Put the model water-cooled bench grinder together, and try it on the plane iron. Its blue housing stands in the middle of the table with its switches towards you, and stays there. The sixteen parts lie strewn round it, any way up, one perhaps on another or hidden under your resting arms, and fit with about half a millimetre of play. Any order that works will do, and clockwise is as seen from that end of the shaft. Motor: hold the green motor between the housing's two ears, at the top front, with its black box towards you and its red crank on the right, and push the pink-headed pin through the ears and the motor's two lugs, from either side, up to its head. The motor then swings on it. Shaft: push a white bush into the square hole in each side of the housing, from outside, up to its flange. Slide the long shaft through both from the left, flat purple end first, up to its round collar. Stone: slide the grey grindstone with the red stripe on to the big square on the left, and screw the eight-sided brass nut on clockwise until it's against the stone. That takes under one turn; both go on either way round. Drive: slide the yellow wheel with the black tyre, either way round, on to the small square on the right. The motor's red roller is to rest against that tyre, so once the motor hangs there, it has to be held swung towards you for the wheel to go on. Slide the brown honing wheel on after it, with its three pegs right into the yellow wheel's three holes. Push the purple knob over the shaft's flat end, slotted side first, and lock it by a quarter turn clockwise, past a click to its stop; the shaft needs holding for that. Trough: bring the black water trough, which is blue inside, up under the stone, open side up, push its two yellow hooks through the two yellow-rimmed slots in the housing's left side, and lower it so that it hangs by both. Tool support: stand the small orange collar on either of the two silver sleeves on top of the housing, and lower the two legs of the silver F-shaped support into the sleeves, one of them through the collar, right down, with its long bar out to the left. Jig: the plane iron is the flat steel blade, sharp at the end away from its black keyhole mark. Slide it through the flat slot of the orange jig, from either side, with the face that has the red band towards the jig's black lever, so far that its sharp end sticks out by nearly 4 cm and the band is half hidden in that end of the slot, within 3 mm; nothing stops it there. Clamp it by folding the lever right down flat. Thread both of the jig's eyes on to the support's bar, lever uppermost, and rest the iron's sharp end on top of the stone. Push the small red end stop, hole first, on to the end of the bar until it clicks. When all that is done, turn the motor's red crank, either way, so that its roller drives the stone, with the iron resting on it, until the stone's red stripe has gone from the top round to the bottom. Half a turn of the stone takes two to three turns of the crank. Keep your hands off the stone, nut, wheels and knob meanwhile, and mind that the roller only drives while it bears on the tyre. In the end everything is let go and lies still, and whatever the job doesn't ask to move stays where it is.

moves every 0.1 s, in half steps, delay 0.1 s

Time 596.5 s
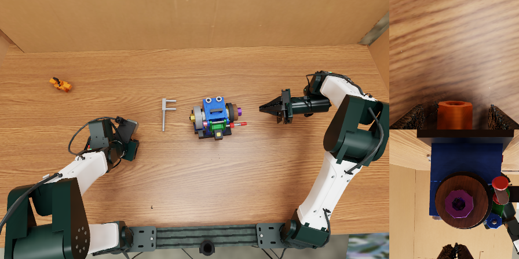C568 R556671335405532506495505400000 L443696314517586547595499468040

hold
hold
L500500500502502501460
L500500500502502501460
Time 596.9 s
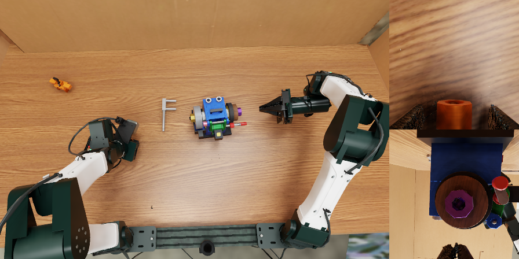C568 R556671335405532506495505400000 L443696314517586548595499468030

L500500500500502500480
L500500500500500500480
L500500500500500500480
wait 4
L500492500
L500486500
L503470503501498498490
L505452510501498496490
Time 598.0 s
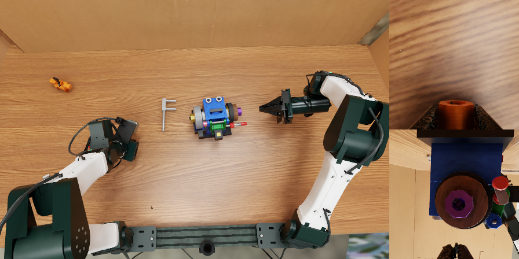C568 R556671335405532506495505400000 L443696314517586548595500468021

L514438528502492488490
L521422550506486481490
L535418565506480470490
L545424566500474462490
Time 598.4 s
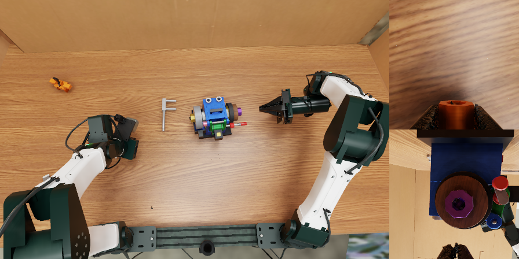C568 R556671335405532506495505400000 L445692313520588542596492472021

L553430567495472458490
L557442562488470456490
L560448554484470454490
L558446554482468454490
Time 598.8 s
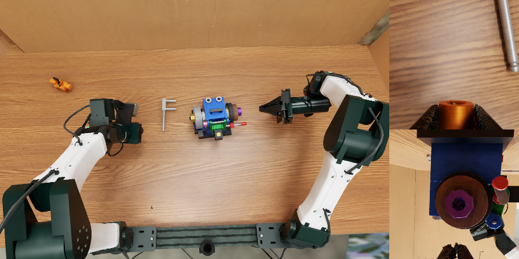C568 R556671335405532506495505400000 L451684321528586542596477483021

L561446551480468453490
L561446551478468454490
L563446545475470455490
L563444545474470457490
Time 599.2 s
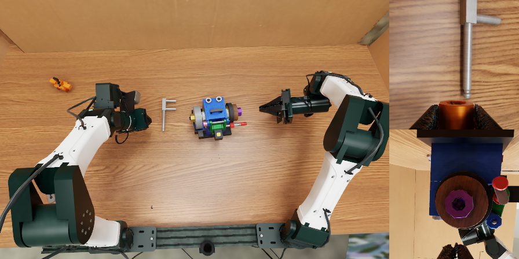C568 R556671335405532506495505400000 L460678328541584536589455504021

L564444541474470457490
L565444539472470459490
L564446535467472459490
L565446533467472461490
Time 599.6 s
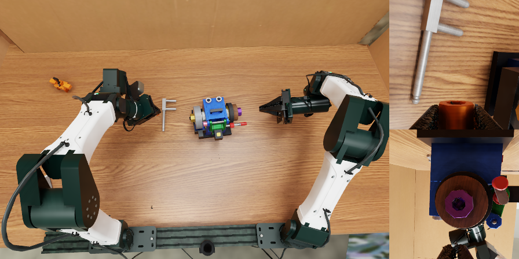C568 R556671335405532506495505400000 L469673334551581530578442524021

L565446531466472463490
L565444527464472462490
L565446527464474464490
L564446524461474465490
